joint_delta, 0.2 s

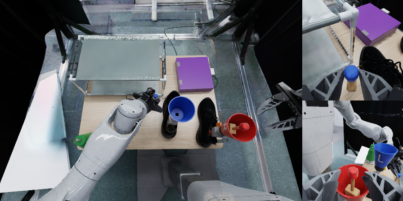R joints -58 -11 51 -113 61 -2 83, 239 -130 387, -37 87 -33, 92 39 0, 41. L joints 97 -32 -71 -117 -50 40 -1, 402 180 148, 55 -41 -72, -56 -83 5, 21. Camera 165 202 792, 32 0 -95, -1 -100 0

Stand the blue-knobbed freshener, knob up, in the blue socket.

R570522474556535500562501 L440568498496494534383479
